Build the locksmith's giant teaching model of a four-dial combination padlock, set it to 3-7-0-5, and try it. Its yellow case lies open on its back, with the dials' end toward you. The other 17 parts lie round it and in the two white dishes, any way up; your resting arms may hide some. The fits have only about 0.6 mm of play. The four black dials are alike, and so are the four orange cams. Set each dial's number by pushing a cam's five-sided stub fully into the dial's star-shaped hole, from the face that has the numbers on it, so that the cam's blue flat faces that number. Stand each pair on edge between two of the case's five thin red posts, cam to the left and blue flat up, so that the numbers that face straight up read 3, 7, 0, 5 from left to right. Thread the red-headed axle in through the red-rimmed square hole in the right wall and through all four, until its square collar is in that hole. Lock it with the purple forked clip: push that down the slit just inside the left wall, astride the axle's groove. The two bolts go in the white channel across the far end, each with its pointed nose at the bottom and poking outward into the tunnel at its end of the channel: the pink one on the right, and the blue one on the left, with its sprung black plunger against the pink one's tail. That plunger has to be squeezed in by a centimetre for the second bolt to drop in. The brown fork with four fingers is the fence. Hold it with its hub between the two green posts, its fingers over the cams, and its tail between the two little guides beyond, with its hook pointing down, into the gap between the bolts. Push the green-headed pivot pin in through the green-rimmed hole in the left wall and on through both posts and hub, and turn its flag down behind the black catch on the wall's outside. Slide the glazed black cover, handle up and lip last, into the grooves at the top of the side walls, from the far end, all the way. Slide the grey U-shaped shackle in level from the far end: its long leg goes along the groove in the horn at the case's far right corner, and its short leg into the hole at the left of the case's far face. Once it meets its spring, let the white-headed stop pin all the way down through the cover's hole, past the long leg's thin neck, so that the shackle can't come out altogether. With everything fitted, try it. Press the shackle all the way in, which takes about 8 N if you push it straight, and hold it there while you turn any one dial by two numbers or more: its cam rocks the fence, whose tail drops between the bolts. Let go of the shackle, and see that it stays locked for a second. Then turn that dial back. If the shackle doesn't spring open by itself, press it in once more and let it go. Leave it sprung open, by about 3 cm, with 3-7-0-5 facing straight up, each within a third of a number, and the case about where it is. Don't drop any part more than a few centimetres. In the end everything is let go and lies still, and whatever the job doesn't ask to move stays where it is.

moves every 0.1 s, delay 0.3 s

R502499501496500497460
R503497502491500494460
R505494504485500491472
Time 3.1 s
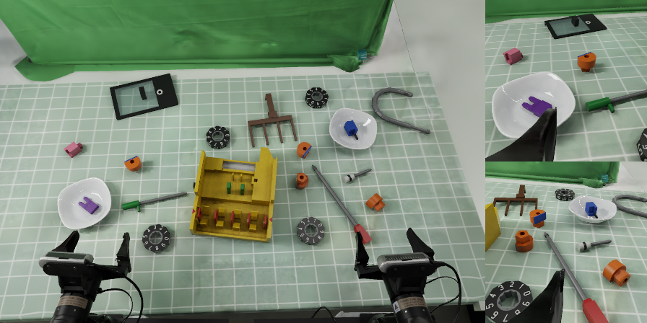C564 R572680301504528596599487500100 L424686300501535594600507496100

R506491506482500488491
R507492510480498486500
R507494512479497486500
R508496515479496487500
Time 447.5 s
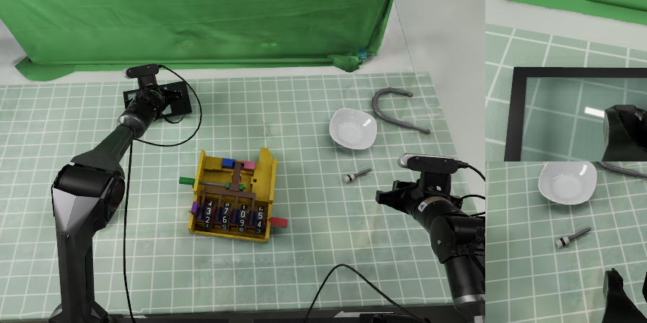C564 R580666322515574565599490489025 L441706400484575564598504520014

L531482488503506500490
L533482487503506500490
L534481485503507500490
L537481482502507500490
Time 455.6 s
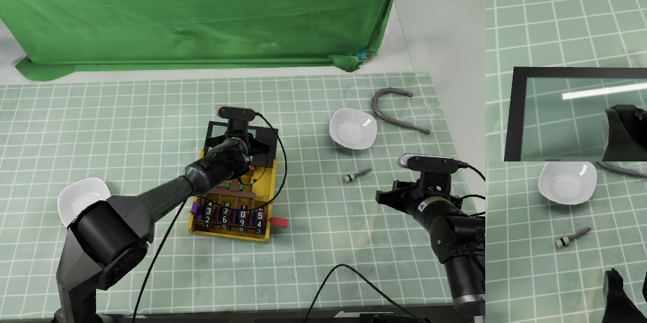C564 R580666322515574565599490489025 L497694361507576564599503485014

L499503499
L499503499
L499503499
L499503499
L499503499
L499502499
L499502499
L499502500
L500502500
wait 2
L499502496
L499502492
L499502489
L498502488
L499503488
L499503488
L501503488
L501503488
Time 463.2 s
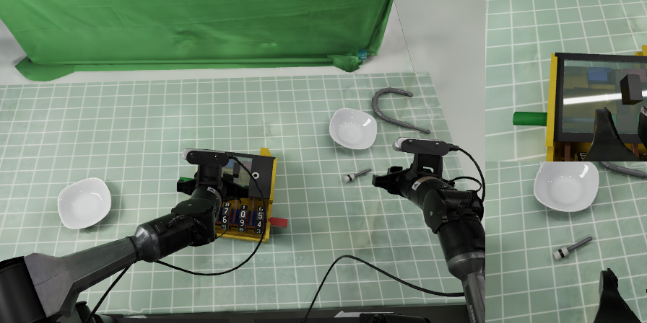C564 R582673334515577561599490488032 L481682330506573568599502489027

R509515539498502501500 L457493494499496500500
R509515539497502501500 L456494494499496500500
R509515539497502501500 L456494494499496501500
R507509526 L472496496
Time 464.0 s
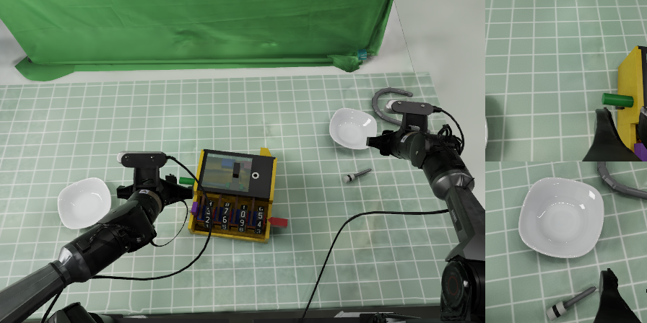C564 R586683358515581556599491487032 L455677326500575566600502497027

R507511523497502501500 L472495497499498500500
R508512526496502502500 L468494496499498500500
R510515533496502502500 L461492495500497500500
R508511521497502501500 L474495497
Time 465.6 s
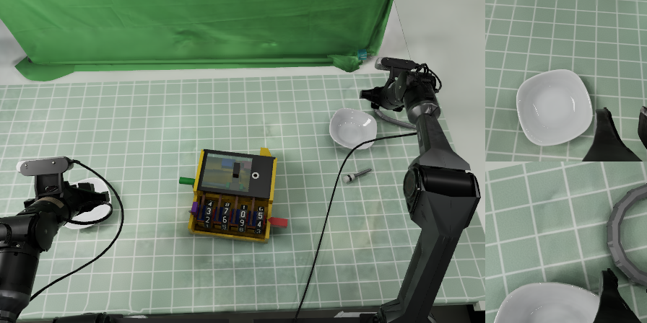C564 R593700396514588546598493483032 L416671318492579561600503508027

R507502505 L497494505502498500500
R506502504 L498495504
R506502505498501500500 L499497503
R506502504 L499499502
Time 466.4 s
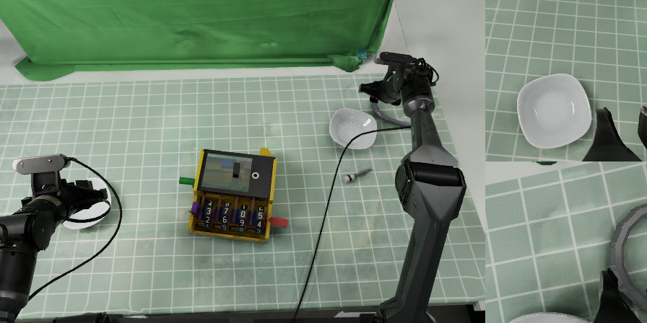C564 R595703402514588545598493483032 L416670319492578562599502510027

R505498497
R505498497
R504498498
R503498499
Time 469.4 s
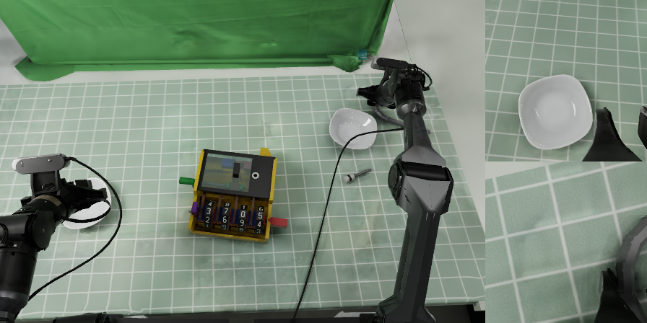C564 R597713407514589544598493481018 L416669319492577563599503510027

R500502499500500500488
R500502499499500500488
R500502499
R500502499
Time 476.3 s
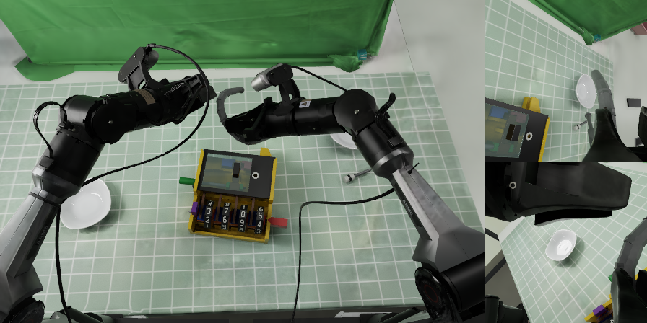C564 R490638340418549529553546571013 L483634348553561559572431506027

R493488494504499504490
R495488496504500504490
R497488497503500503490
R498488497503501503490
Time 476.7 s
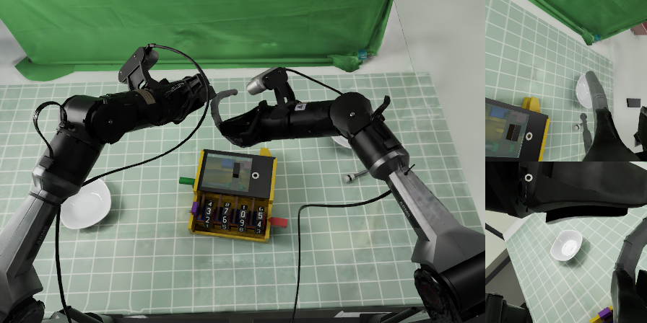C564 R487638339416547528550546573013 L483634348553561559572431506027

R498488498503501503490
R498488498503501503490
R499490498502501503490
R499493498
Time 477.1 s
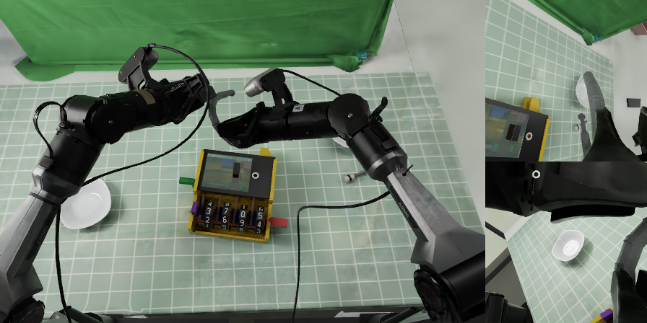C564 R487637339416546528550546573013 L483634348553561559572431506027

R500497499
hold
hold
hold
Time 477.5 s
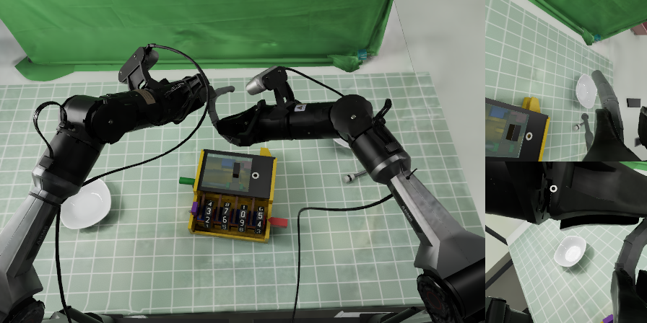C564 R487634338415544530549546574013 L483634348553561559572431506027

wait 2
L503503502
L506506506
L508510509
L509510510
L508508509
L507507507
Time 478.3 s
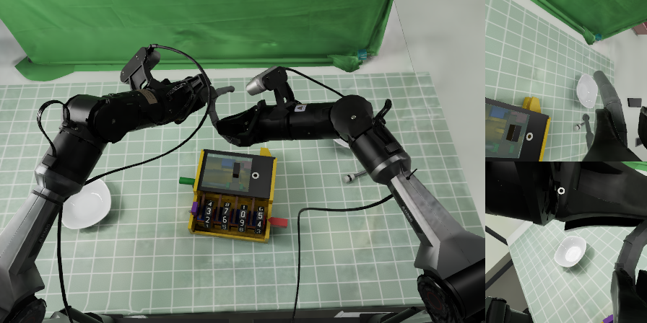C564 R487634338415544530549546574013 L484635349553561559572431506027

L507506506
L506505506
L505504505
L505504505
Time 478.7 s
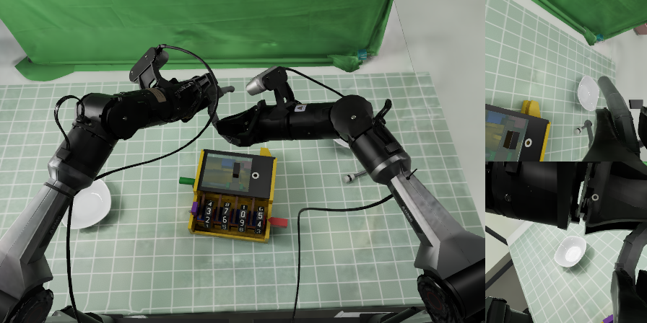C564 R487634338415544530549546574013 L487638352553561559572431506027

L505503505
L504501504
L503500502
L502498501
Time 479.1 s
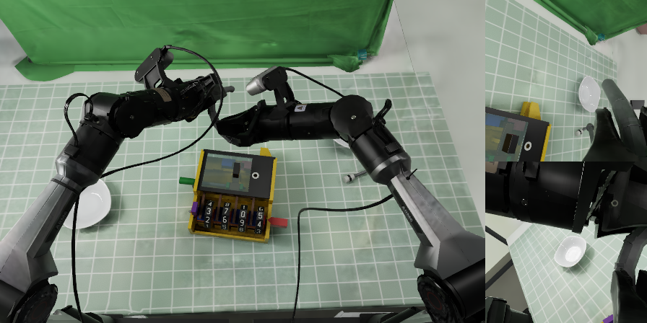C564 R487634338415544530549546574013 L488640353553561558572431506027

L501498501
L501498501
hold
L501499501501500500472
L500499501500500500472
L499500501500500500486
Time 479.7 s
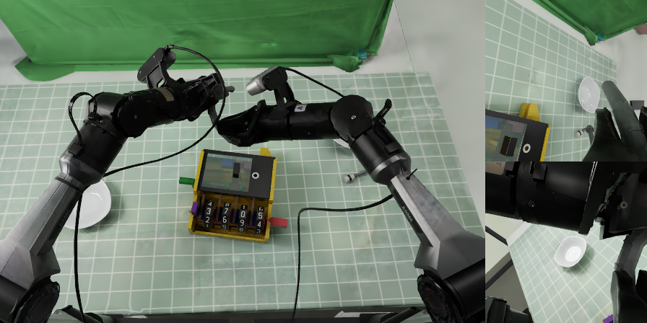C564 R487634338415544530549546574013 L489640354553561558572431506027

L500500500500500500487
L500500500500500500487
hold
hold
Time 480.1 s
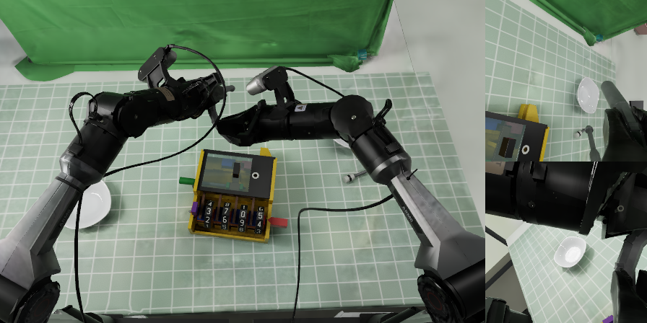C564 R487634338415544530549546574013 L489640354554561559572431506013

hold
hold
R499500500500500500515
R499500500500500500515
R500500500500500500511
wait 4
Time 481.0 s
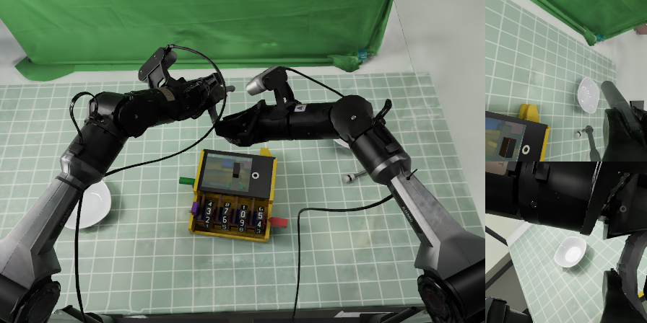C564 R487634338415543530549546574027 L489640354554561559572431506013

R505498498
R510497497500499499500
R516494495
R519494496
R519494496
R514497497
R512499497
R511500498
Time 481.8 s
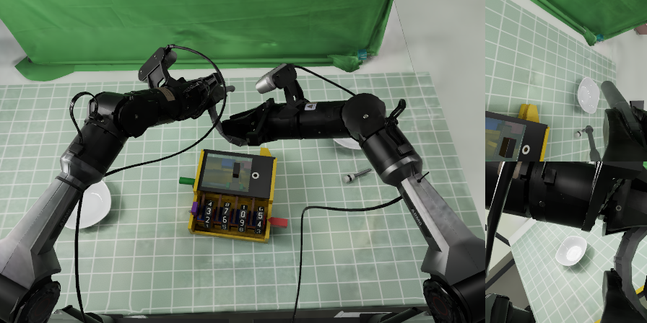C564 R491631336415543529548546575027 L489640354554561559572431506013

R511500498
R511500498
R511500498
R510500498
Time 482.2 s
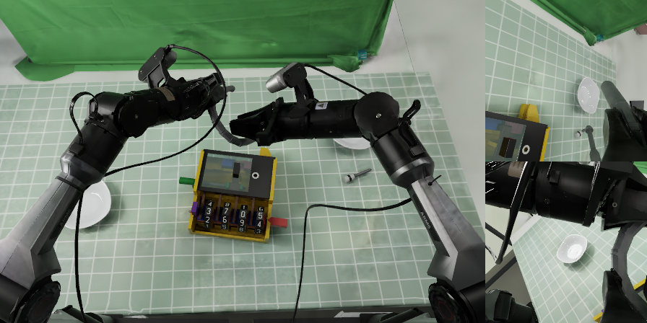C564 R494629336415543529548546575027 L489640354554561559572431506013

R508501498
R505502499
R504503500
R503504500
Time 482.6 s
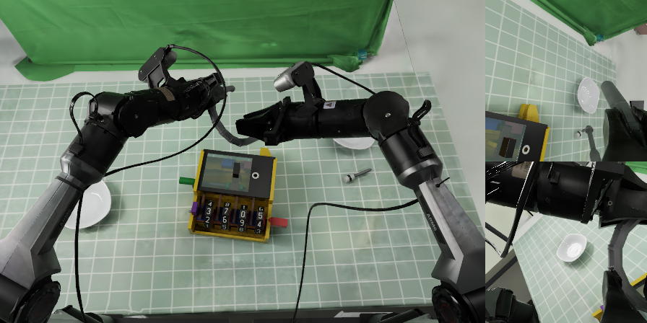C564 R497628335415543529548546575027 L489640354554561559572431506013

R503504500
R503503500
R502502500
R502502500
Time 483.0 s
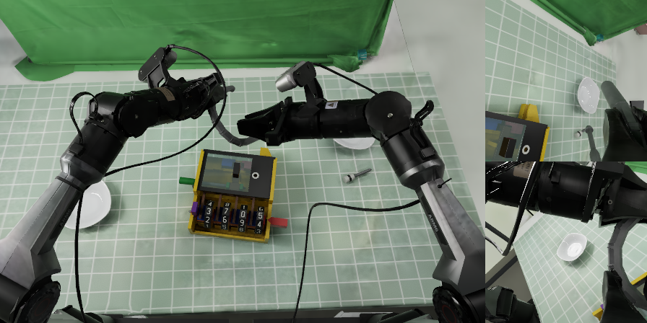C564 R497628335415543529548546575027 L489640354554561559572431506013

R501502500
hold
hold
hold
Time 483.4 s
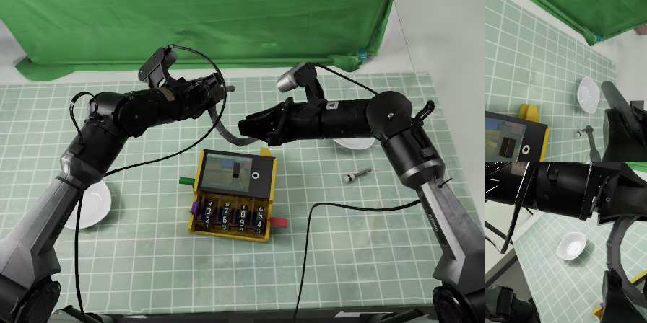C564 R497629335415544529549546574027 L489640354554561559572431506013

hold
R500498498504498498500
R499497495508496497500
R499495493514493495500
R498493492518492493500
R498491491520491492500 L499501496496498497490
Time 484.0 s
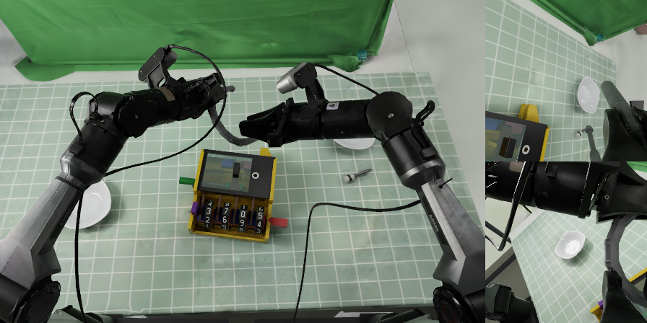C564 R498629335415544529549544576027 L489640354554561559572431506013

R498490491521490492500 L499502492492496495490
R498488492522490493500 L498503487486493491490
R498488492523490493500 L497505483482491489490
R498488492523490493500 L496506480480489487490
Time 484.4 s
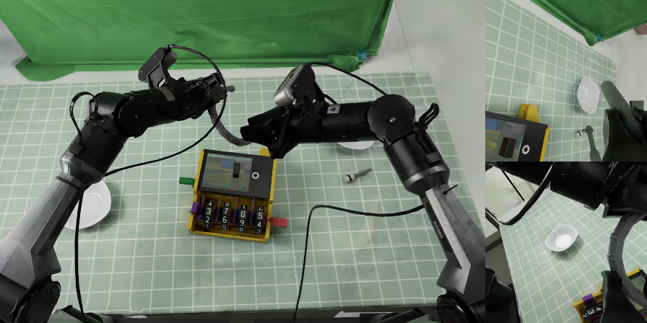C564 R498628332416546530544523587027 L489640354554561558571430508013

R498488492523491493500 L496507480479489487490
R498487493523491493500 L496508480479489487490
R498487494523491493500 L497508480479489487490
R498487495523491493500 L497508479479489487490
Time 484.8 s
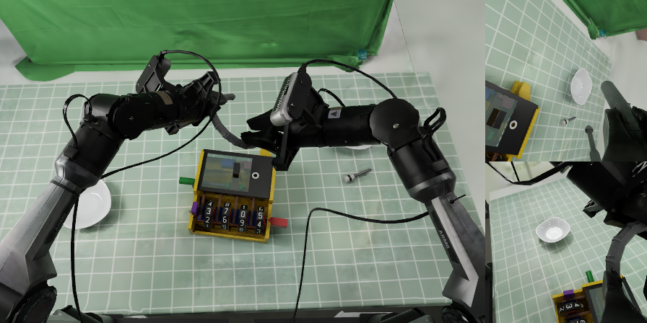C564 R498626328417546531533498594027 L489640348556564553560425528013

R498487495523492493500 L497508479479489487490
R498486495523492493500 L497508480478489487490
R499486495523492493500 L497508480478489487490
R499486495523491493500 L497508479478489487490
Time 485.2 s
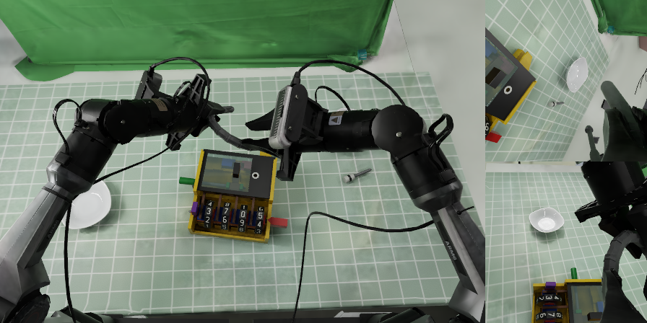C564 R497624325417546532523476594027 L489641343558566547546425548013

R498486495523491494500 L498508479479489487490
R498486495523491494500 L498508479479490487490
R498486495523492494500 L498508479479490487490
R498486494522492494500 L498508479478490487490
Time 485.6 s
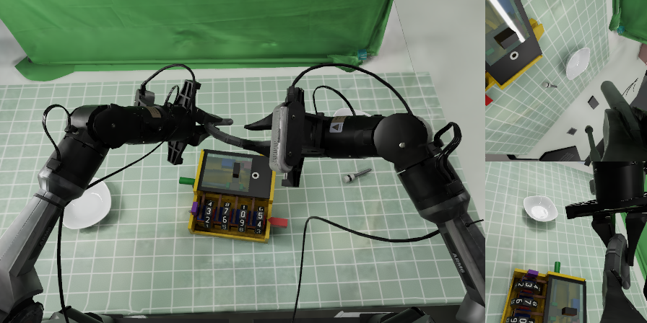C564 R498622321418547533509453588027 L489642337562567540528432568013

R498487495522492494500 L499507478478490487490
R498488496519493494500 L499507478478489487490
R498489497517494495500 L498507478478489487490
R498491499511497498500 L498507478478490487490
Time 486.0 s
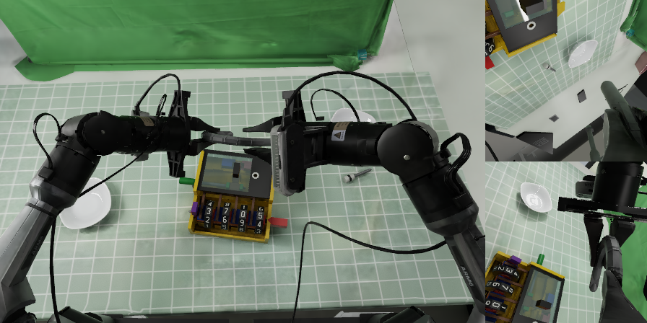C564 R498620318418545535493431572027 L488643331568565534508448585013

R498491501507499500500 L499506479480490487490
R498493502503500502500 L500505484485493491490
R498494502 L500505486486494492490
R497494501 L499504488487495492490
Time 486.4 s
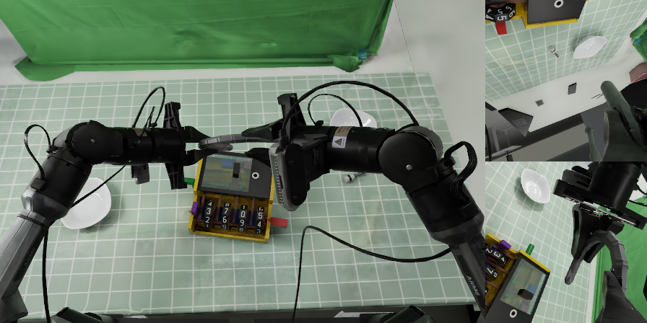C564 R498619316418545536484423561027 L488643326573562529491467594013

R497494501 L499505487487495492490
R497495501 L500504487489496493490
R498495501 L500504487489496494490
R498496500 L499505487488496493490
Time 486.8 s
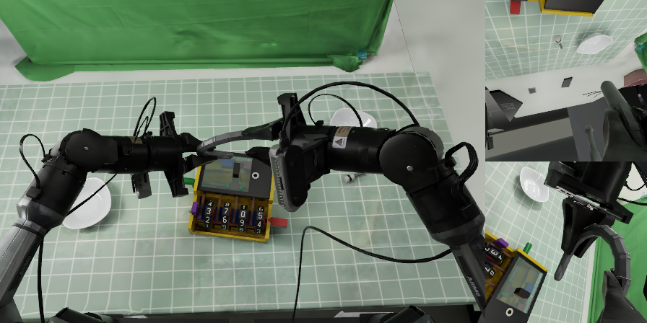C564 R498618317418545536484422560027 L488644323576559528482479596013

R499498500 L499505489489496494490
L500504491492498496490
L501502493495500498490
L500502494496500499490
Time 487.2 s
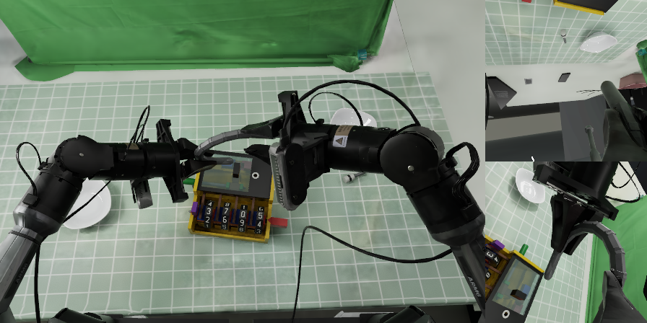C564 R497617317418543537486421560027 L488644321578557527476488596013

L500503494497501499490
L500502495497501499490
L500502496
L501502497
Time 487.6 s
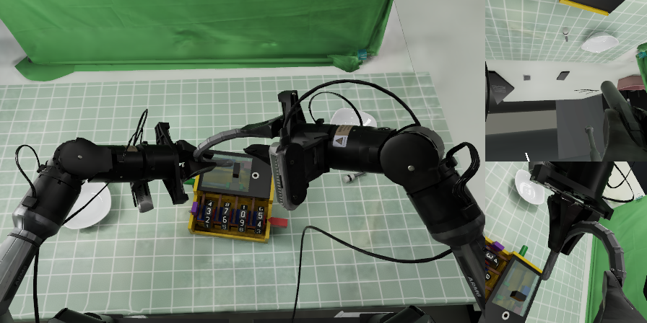C564 R497617317418543537486421560027 L488644320578556526474492596013

L500501498
L500501499
hold
hold
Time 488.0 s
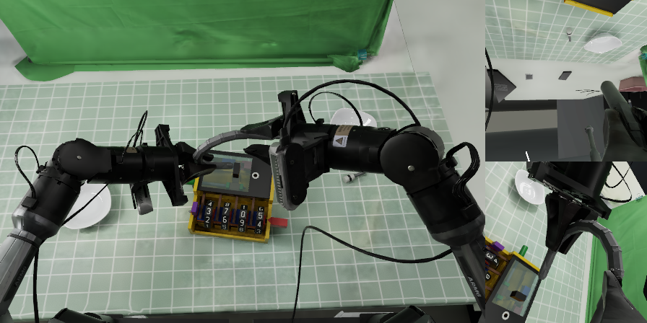C564 R497617317418543537486421560027 L488645319579556525474494596013

R494504503
R489507505
R489508505
R490510507
R491510507
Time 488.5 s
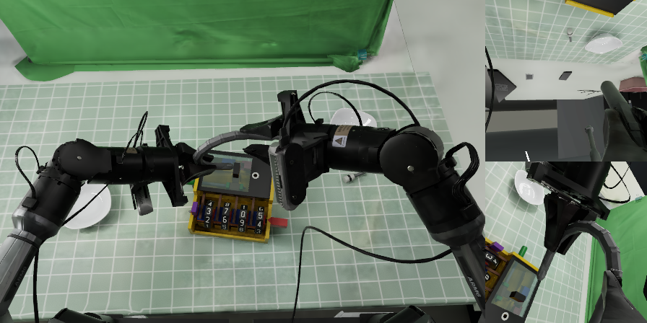C564 R496617317417542537486421560027 L488645319579556524474494596013

R491511507
R492511507
R494510506
R494509505
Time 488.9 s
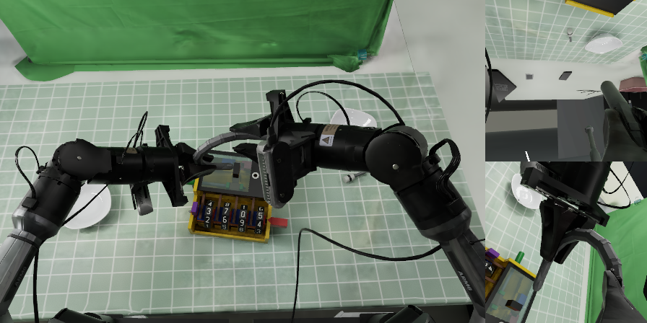C564 R492618318417541536487421560027 L488645319579556524474494596013

R494509505
R494510505
R497508505
R499507504
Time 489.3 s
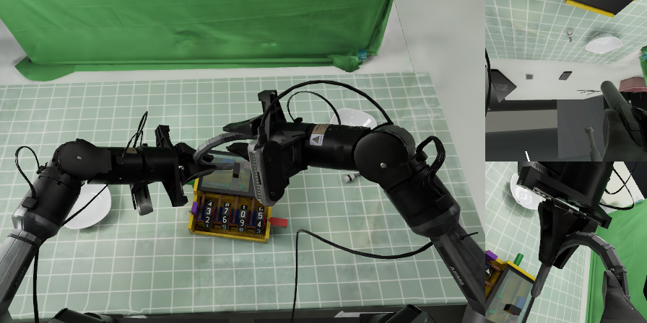C564 R490620319417541537487421560027 L488645319579556524474494596013

R500506503
R501506503
R501506503
R501506503
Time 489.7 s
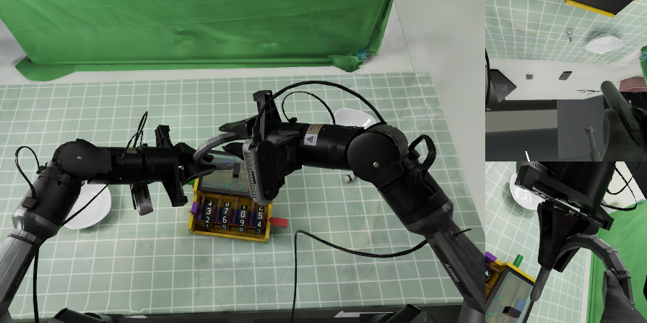C564 R489620320417542537487421560027 L488645319579556524474494596013

R500505502500501498474
R500504501500501499474
R500502501500501500487
R501501501500500500488
R501501501500500500488
R500501500500500500488
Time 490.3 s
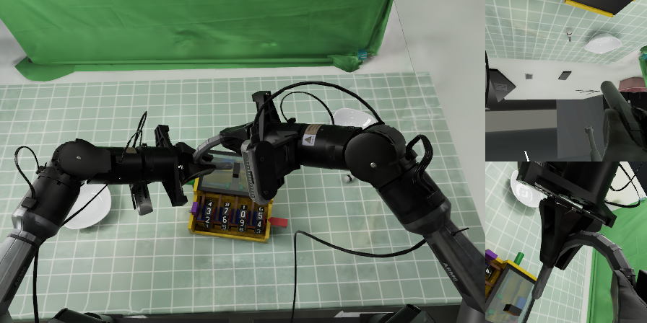C564 R489621320417543537486421560013 L487645319579556525474494596013

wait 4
L501499500500500500514
L501499500500500500514
L501499500500500500511
R500497500
R500496500
